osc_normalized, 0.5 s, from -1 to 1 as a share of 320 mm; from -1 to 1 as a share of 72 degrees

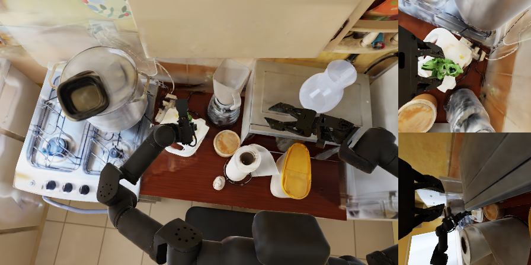R 494 -15 373, 33 82 -46, -93 37 0, 37. L 491 306 105, 37 9 -92, 24 -97 0, 43. Camera 123 197 1244, 29 4 -96, 12 -99 0

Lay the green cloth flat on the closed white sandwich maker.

[0.000, 0.000, 0.000, 0.000, 0.000, 0.000, 0.24, 0.011, 0.002, -0.024, -0.001, 0.001, 0.003, -0.70]
